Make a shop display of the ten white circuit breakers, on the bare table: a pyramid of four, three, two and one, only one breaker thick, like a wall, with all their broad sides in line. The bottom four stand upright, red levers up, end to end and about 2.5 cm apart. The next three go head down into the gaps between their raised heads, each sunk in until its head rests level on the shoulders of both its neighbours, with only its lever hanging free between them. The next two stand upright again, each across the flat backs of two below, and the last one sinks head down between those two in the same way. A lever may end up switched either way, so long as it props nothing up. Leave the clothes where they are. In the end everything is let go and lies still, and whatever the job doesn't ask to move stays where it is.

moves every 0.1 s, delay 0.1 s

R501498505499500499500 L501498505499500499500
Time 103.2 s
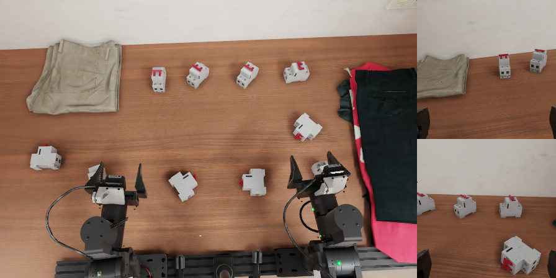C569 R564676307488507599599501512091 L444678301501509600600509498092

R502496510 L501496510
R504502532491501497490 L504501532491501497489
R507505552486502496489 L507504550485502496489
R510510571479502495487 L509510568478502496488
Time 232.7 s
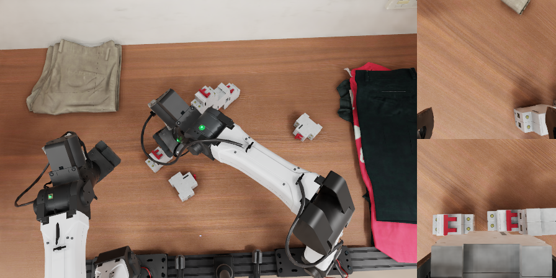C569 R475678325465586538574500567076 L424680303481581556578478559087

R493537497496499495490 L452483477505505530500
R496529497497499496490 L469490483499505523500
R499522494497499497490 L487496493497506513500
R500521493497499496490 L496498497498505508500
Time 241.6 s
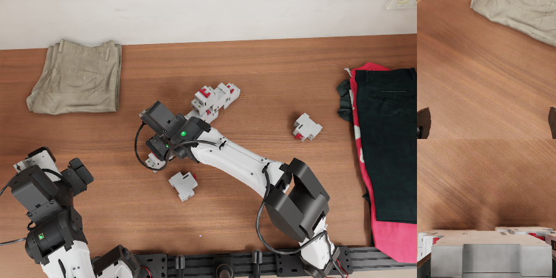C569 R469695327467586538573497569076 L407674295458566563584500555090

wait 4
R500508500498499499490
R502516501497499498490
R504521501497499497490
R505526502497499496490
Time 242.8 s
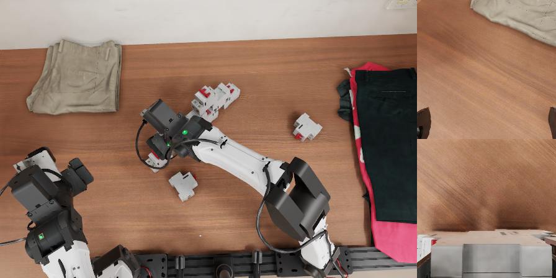C569 R469695328466586537572498570076 L407674295458566563584500555090

R502518497498500496490
R502516497498500496490
R502517497498500496490
R502517497498499497490
R502517497497499497490
R502517496497499496490
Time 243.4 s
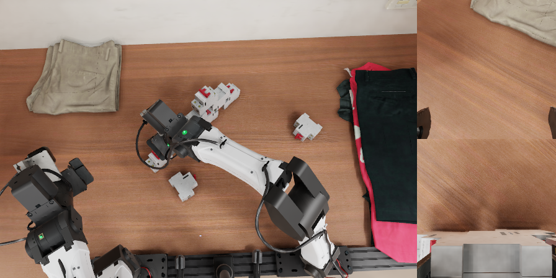C569 R469696328466586537572498570076 L407674295458566563584500555090

R502516496497500496490
R502516497498500496490
R502516497498500496490
R502516497498500497490
R502516497497500497490
R502516497497500497490
R502516496497500497490
R502516497498500496490
R502516497498500496490
R502516497498500497490
R502516497497500497490
R502516496497500497490
R502516496497500497490
R502516497497500496490
R502516497498500496490
R502515497498500496490
R502515497498500497490
R502515497497500497490
R502516497497500497490
R502515497497500497490
R502520496497500496490
R502524495497499495490
R502527494497499494490
R502527494497499494490
R502527495497500495490
R502526496497500495490
R502520496497500496490
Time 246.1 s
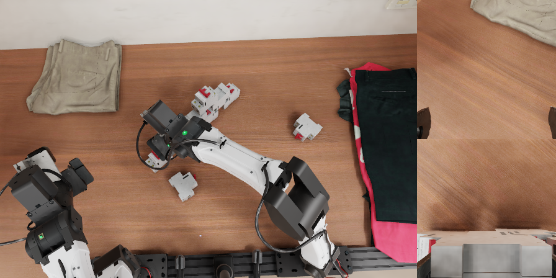C569 R469697328466586537571498570076 L407674295458566563584500555090

R502514496498500497490
R502514496498500497490
R501514496498500497490
R502514496498500497490
R501514496498500497490
R502514496498500497490
R502514496498500497490
R502514496498500497490
R501514496498500497490
R501514496498500497490
R501513496498500497490
R501513497498500497490
R501513497498500497490
R501513496498500497490
R501513497498500497490
R501513497498500497490
R501513497498500497490
R501513497498500497490
R501513497498500497490
R501513497498500497490
R501512497498500497490
R501510497
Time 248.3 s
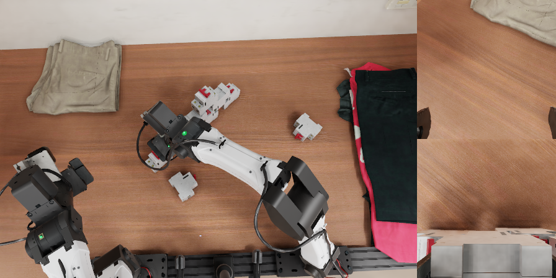C569 R469698327467587536571498570076 L407674295458566563584500555090

R500504499
hold
hold
R500506500500500499514
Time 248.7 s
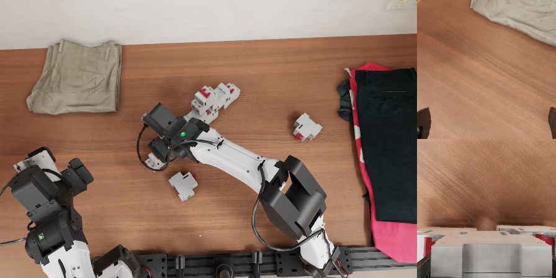C569 R469700327468588535571498570076 L407674295458566563584500555090

R501511499499500498514
R501510500499500498509
R501510500
R500498500501500500500
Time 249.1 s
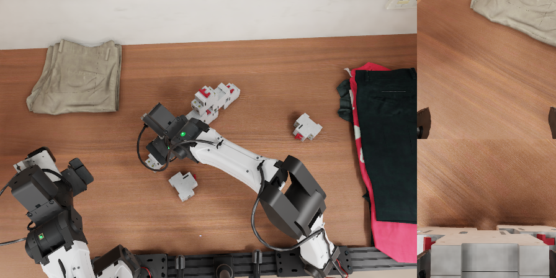C569 R469700327468588535571498570089 L407674295458566563584500555090

R499486500502500503500
R498467500504499506500 L503500501499501500500
R497448499507499510500 L506501501
R499439499508499512500 L515502502499505500491
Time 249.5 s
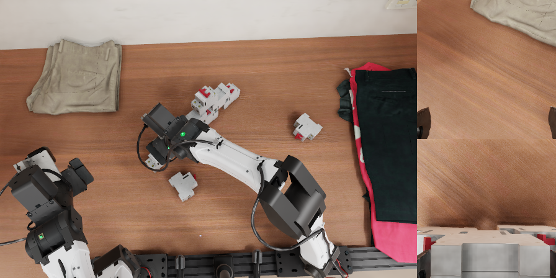C569 R469699327467588536571498570089 L408674295459566563584501555090

R502441498508500512500 L522503502498508499491
R513462497505501508500 L537504505498514499488
R524482495502502504500 L549506509499519499492
R541492492501503503500 L565505514500527500493
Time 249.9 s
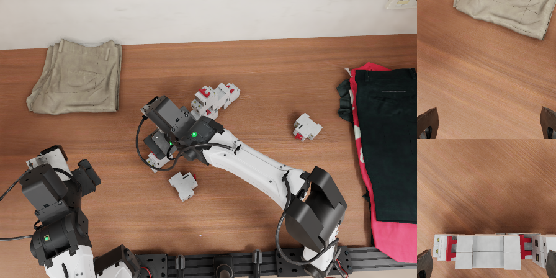C569 R470683326459581542571499570089 L416674297467566567590501544076

R553491491502505503500 L574506516500531500500
R569486489503507504500 L582511517498534500500
R576483487504508505500 L584516517497534500500
R582486484504510504500 L586511519498532500500
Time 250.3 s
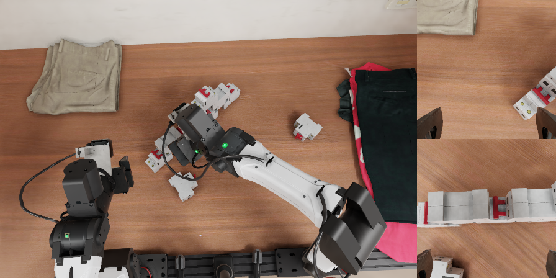C569 R488683322461580546576500565089 L443675304495565576600501505071

R584490482503511504500 L587509519498530500500
R584493481503513503500 L587510518499526500500
R584495481503514502500 L586508518500524500500
R583496480503517502500 L586507518501521500500
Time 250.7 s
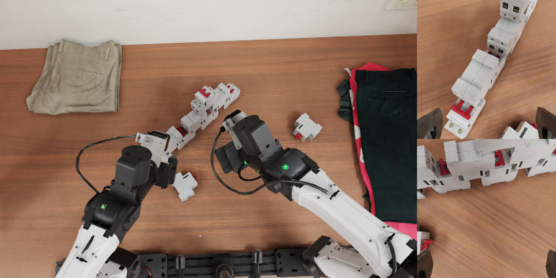C569 R518680317466577555585500552089 L474681311524567570595501468071

R582497481503519502500 L587504520501519499500
R581497481504523501500 L587506520501516499500
R581498481504525501500 L587508520501514499500
R581498481504529500500 L588509519501512499500
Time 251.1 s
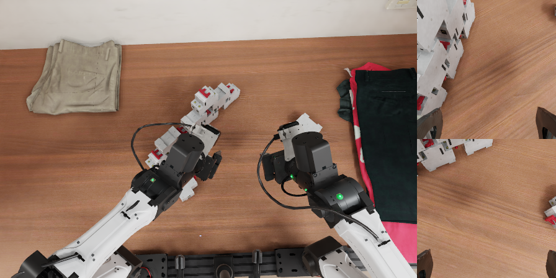C569 R547677310481574565596500528089 L503686317540567562584501446071

R582499481503532500500 L589510519502511499500
R581500481503535500500 L589511520502509499500
R581500480502536500500 L589513520502508499500
R579499481503536499500 L585514519501506500500
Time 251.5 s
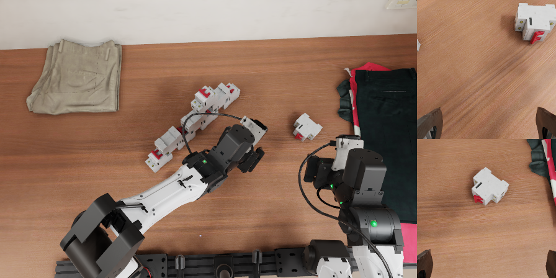C569 R578675304510569571599500486089 L532693323548568556576501435071

R578498482504535498500 L581515518500505500500
R570498484503530498500 L569513515500503500500
R563501484501525499500 L559512513501502499500
R546503488500518500500 L543511509
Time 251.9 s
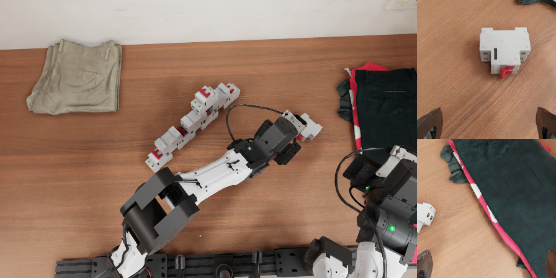C569 R605673298542565564584499446089 L556699329551568552571501429071

R534500492501512499500 L533511507
R519497496502506499500 L524515507
R511497498501503499500 L521518509501499499500
R505497500 L516517507
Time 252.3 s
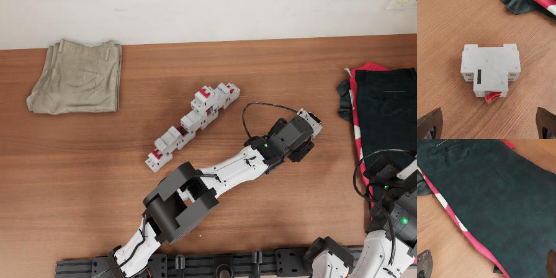C569 R616674295551565556575499434089 L565703332552567553570501429071

R503496501 L513514504
R503495501 L511506503
R503495501 L511500502
R503495501 L510498502
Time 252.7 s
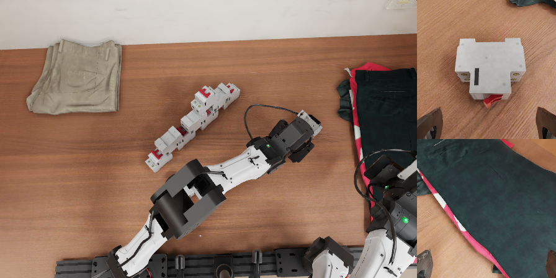C569 R616674295551566556574499433089 L567708333551568552571501429071

R503495500 L509499501
R502495500 L509499501
R502495501 L509500501
R502495501 L509499501
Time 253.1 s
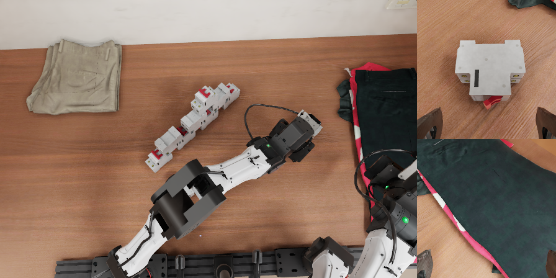C569 R616674295551566556574499433089 L567707333552568553571501429071

R502495501 L509500501
R502495501 L509500501
R502495501 L509500501
R502495501 L509500501
R502495501 L509500501
R501496501 L507500500
R501496501 L505501499
R501496501 L502500499
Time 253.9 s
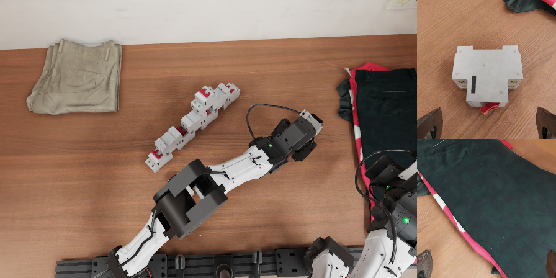C569 R617674295551565556575499433089 L569707333552567553571501429071

R501496501
R501496501
R501496501
R501496501
R501496501
R501497500
R501497500
R501497501
R500497501
R500497501
R500497500
R500498500
R500498501 L501505503
L501508506
L502516509499501500500
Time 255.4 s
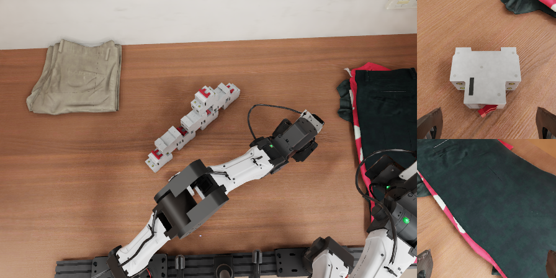C569 R617674295551565556575499433089 L569708333552566554571501429071

R500498500 L502520510
R500498500 L502516507
L500514507
L501510508
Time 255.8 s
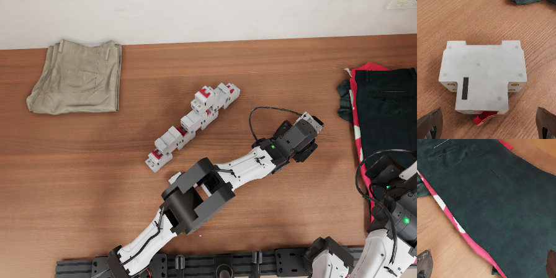C569 R617674295551565556575499433089 L571714335552567553571501429071

L502508509
L500509509
L498507507
L498506507
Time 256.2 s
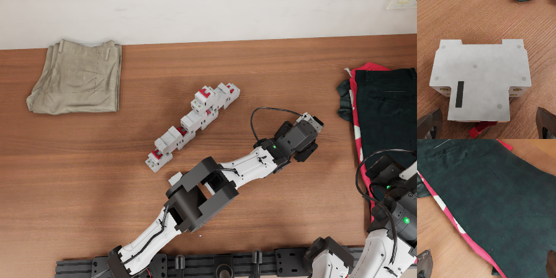C569 R617673295551565556575499433089 L572717336552567553571501430071

L499506508
L500507508
L499506506
L498503503
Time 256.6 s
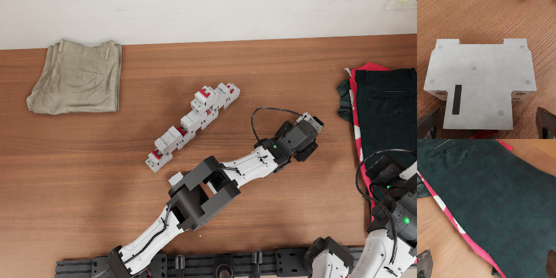C569 R617673295551565556575499433089 L573719337552567554571501430071

L498500503
L498499503
L498499503
L498499503
L498499503
L498499503
L498499503
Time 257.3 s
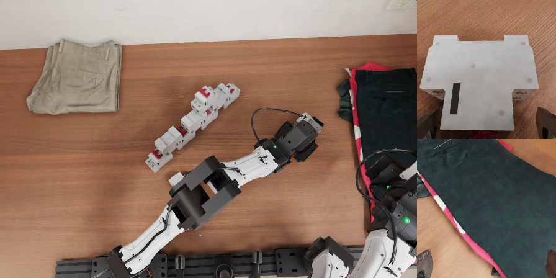C569 R617673295551565556575499433089 L573719337552567553571501429071

L498499503
L499499502
hold
hold
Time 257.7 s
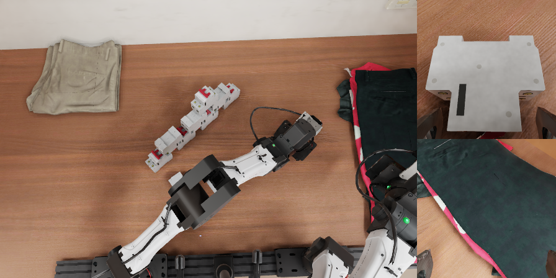C569 R617673295551565556575499433089 L573719337552567553571500429071

hold
L500499500501501500462
L500499500501501500462
L500500500501500500483
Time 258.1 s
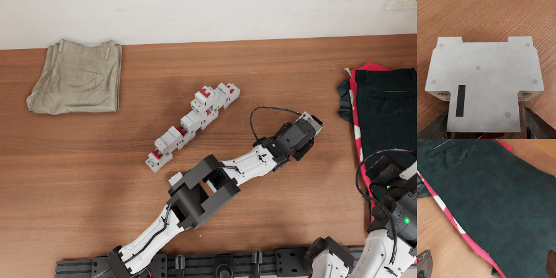C569 R617673295551565556575499433089 L573719337553567552570500429047

L499500500501500501491
L499500500501500500490
L499500500501500500490
hold
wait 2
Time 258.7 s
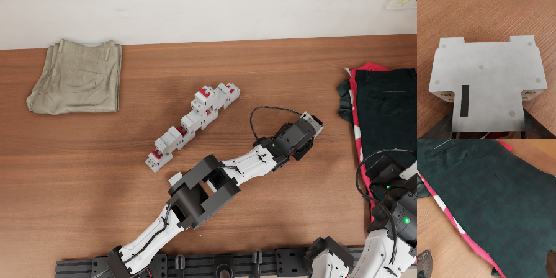C569 R617673295551565556575499433089 L573719338553566553570501428043

hold
L498487499
L498472499
L497456498
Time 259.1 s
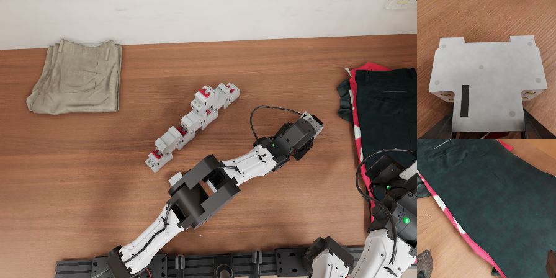C569 R617673295551565556575499433089 L573719338553567552570501428043

L498441499
L488444496505501501490
L479447493509502503490
L452446481513507512490
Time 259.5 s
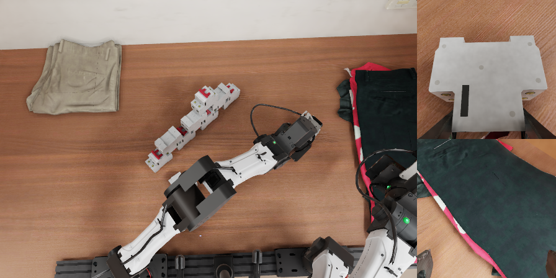C569 R617673295551565556575499433089 L569716335548572549569504427043

L430449472516510520490
L413447467518515529490
L405444469521519534490
L406443476521522537490
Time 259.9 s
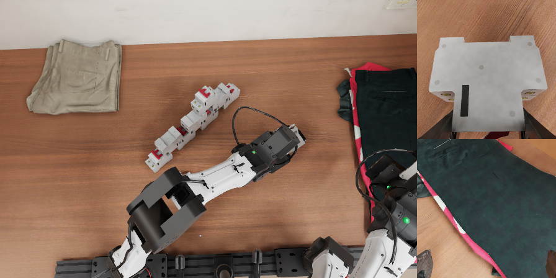C569 R617673295551565556575499433089 L546706322536579550555525420043

L408446481520523539490
L416449490517524541490
L421451495515524542490
L429452504511525543490
